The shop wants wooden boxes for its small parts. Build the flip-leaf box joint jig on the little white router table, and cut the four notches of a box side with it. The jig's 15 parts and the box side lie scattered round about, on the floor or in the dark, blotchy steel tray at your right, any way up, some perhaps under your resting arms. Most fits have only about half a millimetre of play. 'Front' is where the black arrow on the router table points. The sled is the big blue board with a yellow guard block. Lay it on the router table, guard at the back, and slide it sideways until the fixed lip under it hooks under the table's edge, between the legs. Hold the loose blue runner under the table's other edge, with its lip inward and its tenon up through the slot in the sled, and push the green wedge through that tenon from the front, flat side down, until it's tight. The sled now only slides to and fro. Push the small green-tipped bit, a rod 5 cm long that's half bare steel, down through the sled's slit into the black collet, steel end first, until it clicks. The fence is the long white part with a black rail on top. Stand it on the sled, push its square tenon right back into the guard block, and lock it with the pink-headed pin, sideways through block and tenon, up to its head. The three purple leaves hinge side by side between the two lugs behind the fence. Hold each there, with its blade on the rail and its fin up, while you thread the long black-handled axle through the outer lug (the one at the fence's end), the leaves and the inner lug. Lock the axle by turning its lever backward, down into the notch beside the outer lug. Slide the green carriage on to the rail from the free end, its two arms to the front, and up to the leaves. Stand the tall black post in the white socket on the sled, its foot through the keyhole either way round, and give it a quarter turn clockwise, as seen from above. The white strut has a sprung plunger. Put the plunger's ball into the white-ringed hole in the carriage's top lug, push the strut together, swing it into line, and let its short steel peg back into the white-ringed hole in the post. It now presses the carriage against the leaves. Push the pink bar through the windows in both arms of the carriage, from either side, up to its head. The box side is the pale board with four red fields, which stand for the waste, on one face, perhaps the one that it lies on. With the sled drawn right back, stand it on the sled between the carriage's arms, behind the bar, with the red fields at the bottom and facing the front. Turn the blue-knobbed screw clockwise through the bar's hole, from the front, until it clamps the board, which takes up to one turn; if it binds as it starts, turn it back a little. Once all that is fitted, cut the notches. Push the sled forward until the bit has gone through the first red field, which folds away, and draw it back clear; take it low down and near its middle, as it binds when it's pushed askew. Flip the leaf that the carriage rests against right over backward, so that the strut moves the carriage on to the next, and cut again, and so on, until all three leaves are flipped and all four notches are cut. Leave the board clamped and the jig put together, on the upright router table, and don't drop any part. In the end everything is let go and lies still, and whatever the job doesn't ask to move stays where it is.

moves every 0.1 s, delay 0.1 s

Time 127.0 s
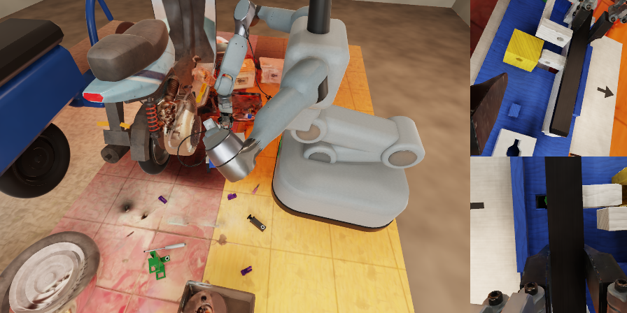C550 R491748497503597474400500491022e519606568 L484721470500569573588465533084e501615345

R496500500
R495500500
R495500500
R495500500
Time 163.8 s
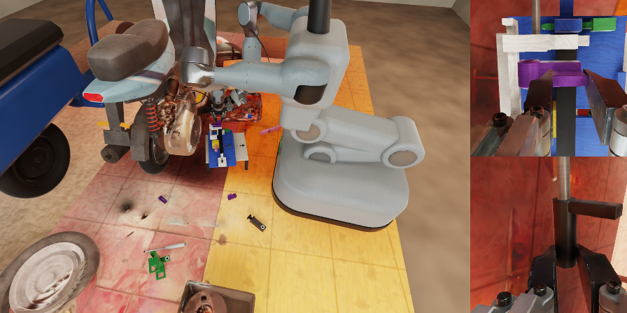C550 R468741545424565498435424495015e523605572 L480727506496597524600501510022e472597418

R500499495
R499499497
R499499498
R499499498
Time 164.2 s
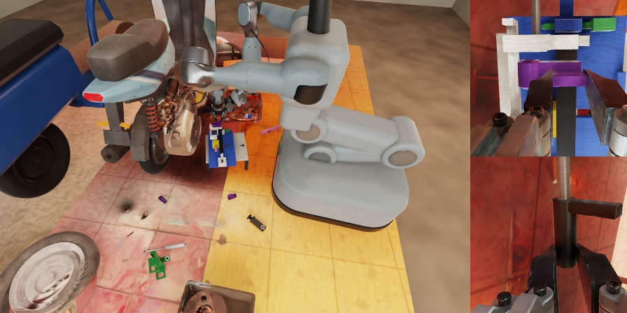C550 R468741543424565497435424495015e523605572 L480727506496597524600501510022e472597419

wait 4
L501503500
L501505500
L501507499
L499505498499500501490e502494510
L500505498e502493512
L498505499
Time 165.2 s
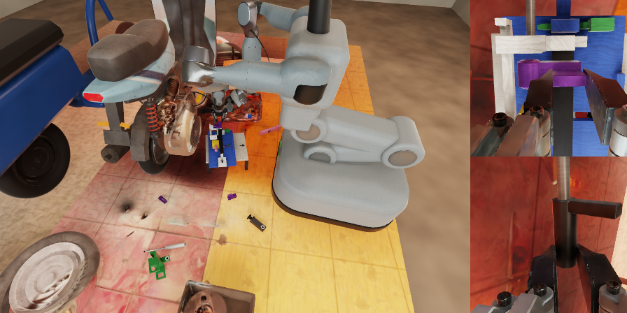C550 R468741543424565497435424495015e523605572 L481729507496597524600502509022e472597421

L498506498499500502490
L500505499
L502505499
L501506498
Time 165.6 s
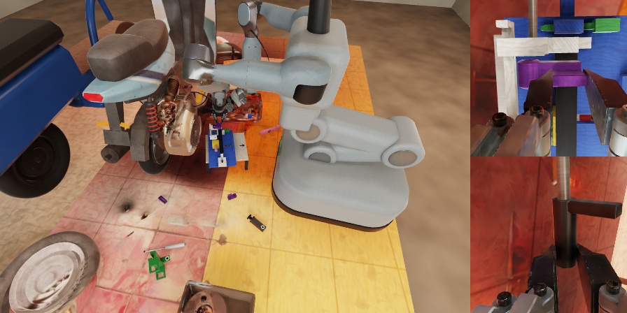C550 R468741543424565497435424495015e523605572 L481731507495597523600503509022e473597423

L500507498499500501490
L499506498
L500505499
L499506499
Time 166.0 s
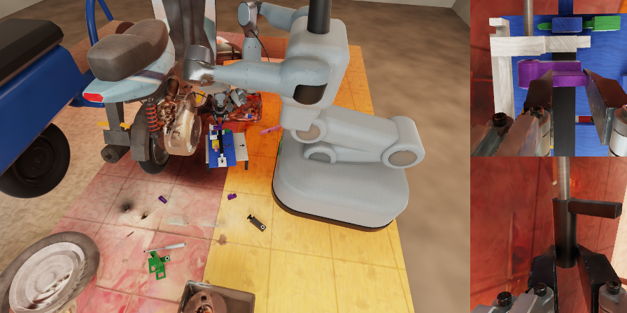C550 R468741543424565497435424495015e523605572 L481733507494597523600504509022e473598424

L499507499
L499507498
L499505499
L500503500
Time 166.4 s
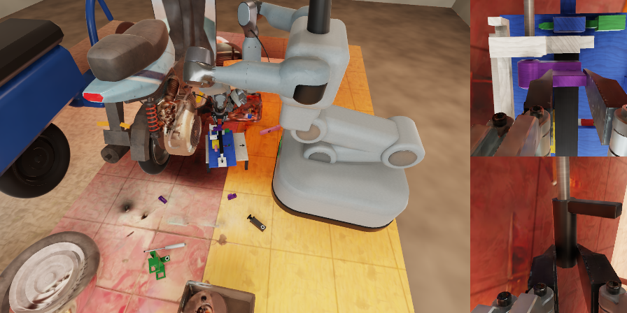C550 R468741543424565497435424495015e523605572 L480735507494597523599504509022e473600424

L500502500
L500502500
hold
L500501501
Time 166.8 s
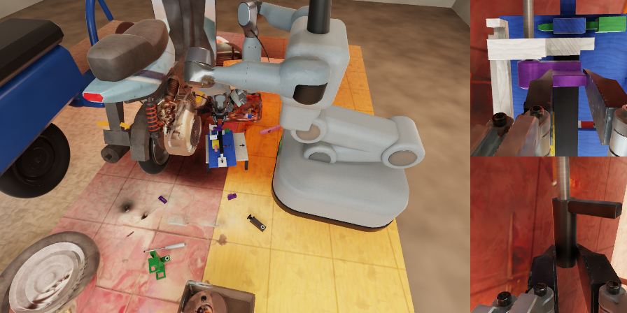C550 R468741543424565497435424495015e523605572 L480735507494597523599504509022e473600425

hold
L500501501
hold
hold
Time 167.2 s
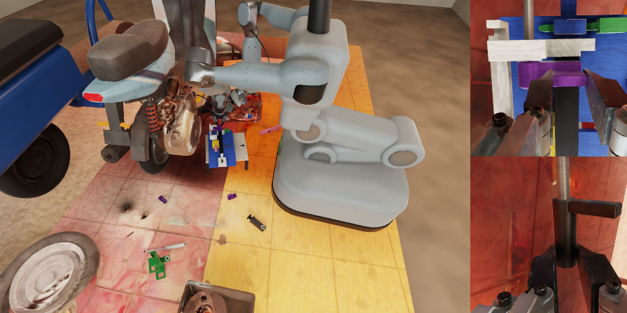C550 R468741543424565497435424495015e523605572 L480736507494597522599505509022e473600425

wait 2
R500501499
R500501498
R501501497
R501501498
R502501497
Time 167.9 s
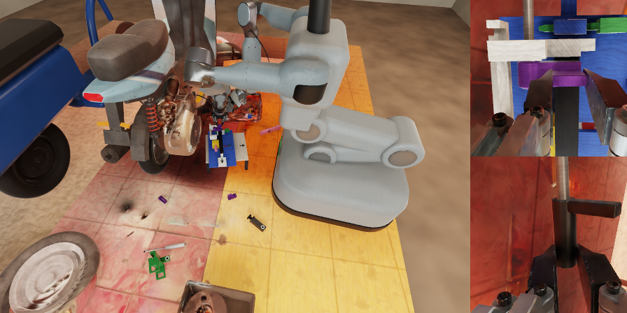C550 R468741542424565497435424496015e522605571 L480736508494597522599504509022e473600425

R502501497
R502501497
R502501496
R502502495
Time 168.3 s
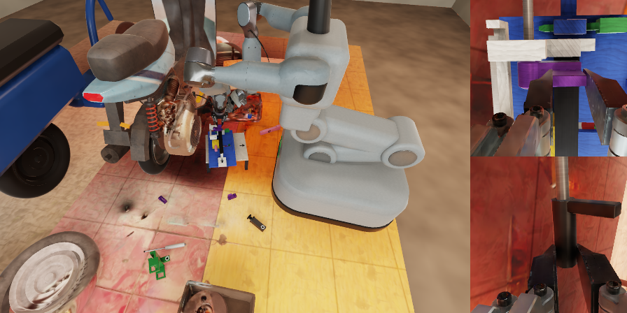C550 R468741542424565498436424495015e522605571 L480736507494597522599504509022e473600425

R502502494
R503502492
R503501489
R503502489
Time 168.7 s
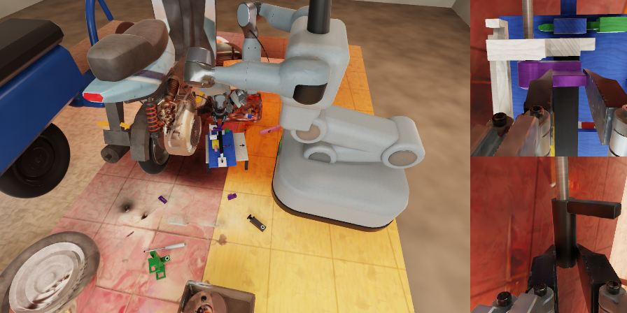C550 R468741542423564499436423495015e522606571 L480736507494597522599504509022e473601425

R500500500500500500490
R500500500 L500499502
L500499502
L499499502
R501501497 L499499502
R501501495 L500499502
R501501494
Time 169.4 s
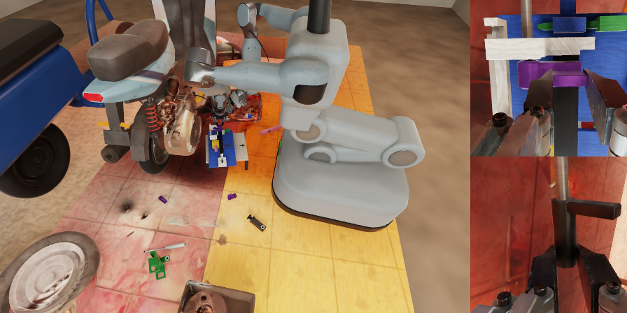C550 R468741541423564499436423495015e522606571 L480736507494597522599504509022e473601425

R502501492
R502501491
R503501489
R503501490
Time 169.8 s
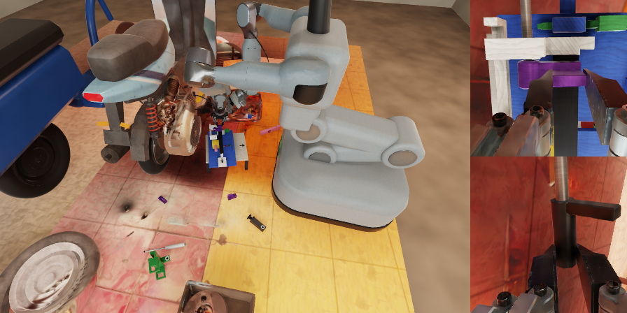C550 R467741541423564500436423495015e522606571 L480736507494597522599504509022e473601425

R503501490 L499499502
R503501491 L499499502
R503501491 L499499501
R503501491
R503501491
R503501492
R503501492
R503501492
R503501494
R503502496
R503502498
R503502500498499499490
R504503502
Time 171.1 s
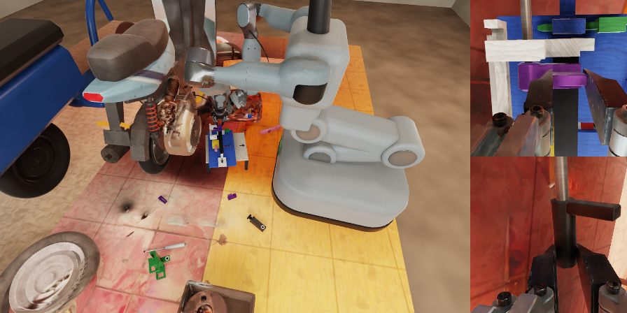C550 R468741541423564499436423496015e522606571 L480736507494597522599504509022e473601425

R503502504
R503502506499499499490
R503503508
R502502508
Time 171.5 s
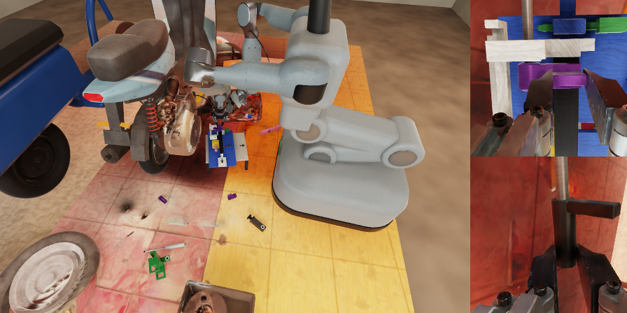C550 R468741541424564496436423496015e522606571 L480736507494597522599504509022e473601425

R501502507
R501502507
R502502507
R502502507
R501502507
R501502507
R501502507
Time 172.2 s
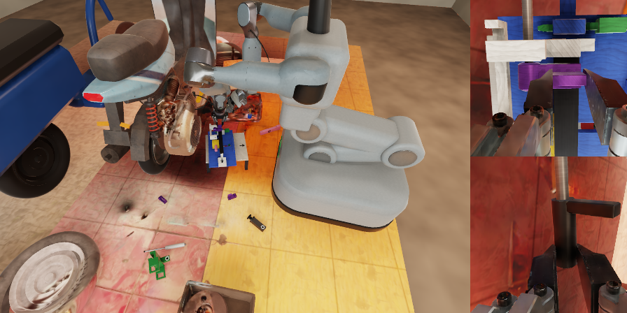C550 R468741541424564496436423496015e523605572 L480736508494597523599504509022e473601425

R501501505
R501500498 L501502498
R501500497 L501502499
R501500497 L501502499
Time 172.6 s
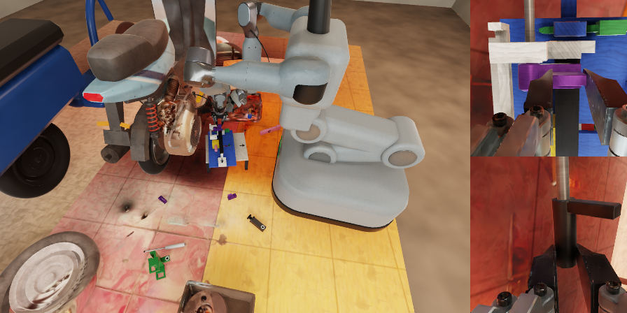C550 R469741543424565497435424496015e523605572 L480735508494597523599504509022e473601424

R501500497 L501501499
R501500498 L501501499
L501501499
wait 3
L501501499504501500490
L501501499509502500490
L502500499506501500490
L502499500
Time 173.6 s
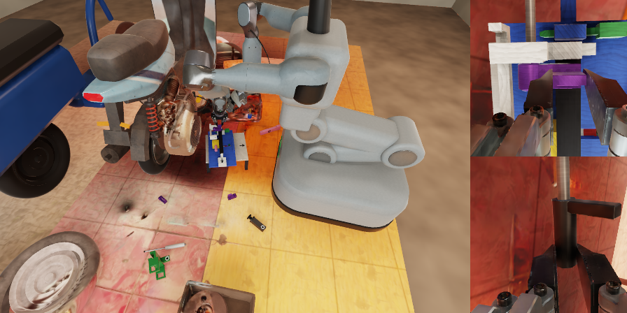C550 R469741543424565497435424496015e523605572 L480736508493595530600504508022e472601421

L502499501
hold
R500500498
R500500497
R500500496
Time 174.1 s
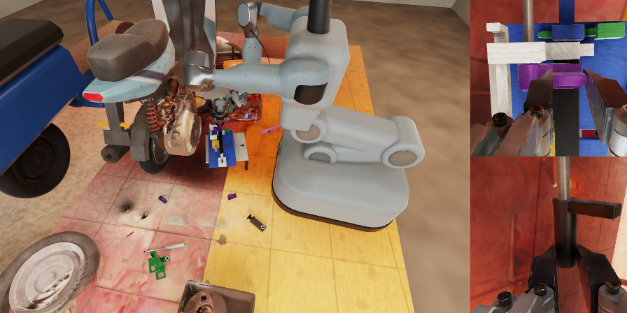C550 R469741542424565497435424496015e523605572 L481736508494595530600504508022e472601421

R500500497
R500500496
R500500495
R500500494
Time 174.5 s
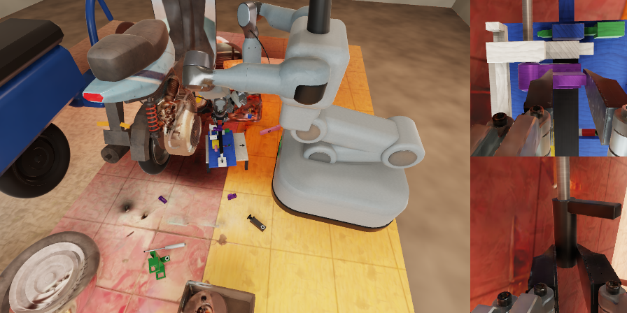C550 R469742542424565497435424496015e522606571 L481736508494595529600504508022e472601421

R500500493
R501500491
R501500490
R501500489
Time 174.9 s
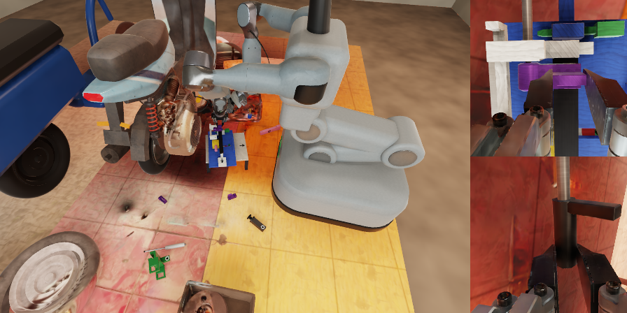C550 R468742542424565498435424495015e522606571 L481736507494595529600504508022e472601421

R500500500500500500490
hold
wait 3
R500500501
R500499504498499500490
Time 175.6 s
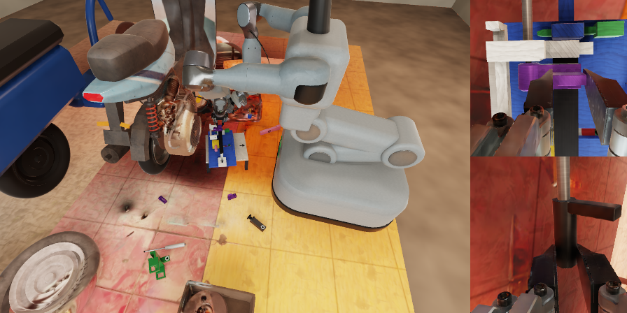C550 R469742542424565498435424496015e522606571 L481736508494595530600504508022e472601421

R500499503
R499499503
R498500502
R498500502
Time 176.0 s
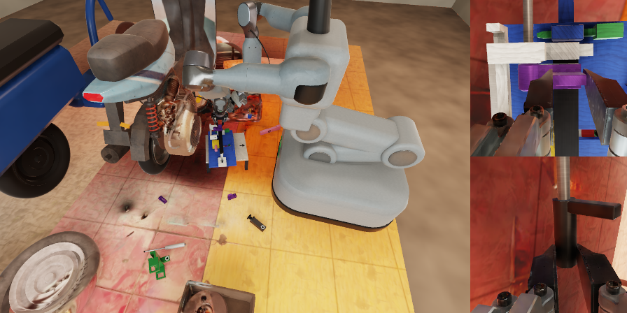C550 R469741542424565497435424496015e523605572 L481736508494595530600504508022e472601421

R499499502
R499499502
R499499502
R499499501
R499499501
hold
hold
hold
L500500500500500499490
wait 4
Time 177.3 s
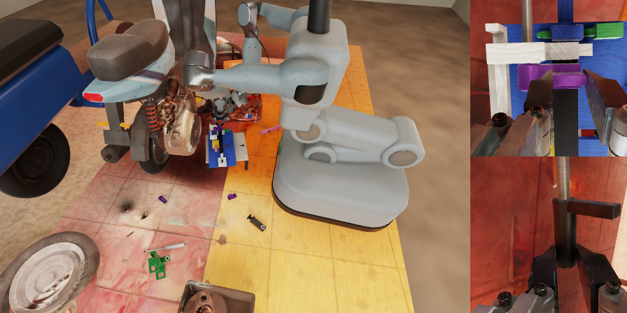C550 R469741542424565497435424496015e523605572 L481736508494595530600503508022e472601421

R500500499
R500500497
R500500496
R500501495
R500501494
R501501492
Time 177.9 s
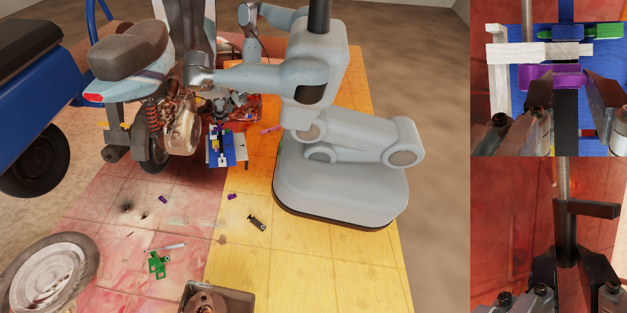C550 R468741542424565497436424496015e522606571 L481736508494595530600503508022e472601421

R501501492
R501501491
R501501490
R502501489
